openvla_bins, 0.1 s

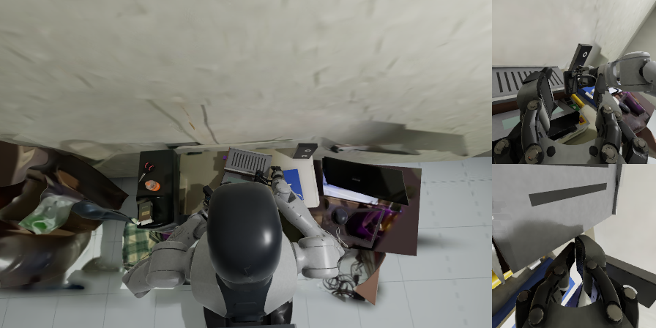R 167 21 1309, -3 -52 85, 14 -85 -51, 0. L -59 116 1111, 69 -72 8, 62 53 -57, 49. Camera 1280, -2 -31 -95

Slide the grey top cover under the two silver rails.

130 128 127 128 128 128 0 128 128 128 128 128 128 106
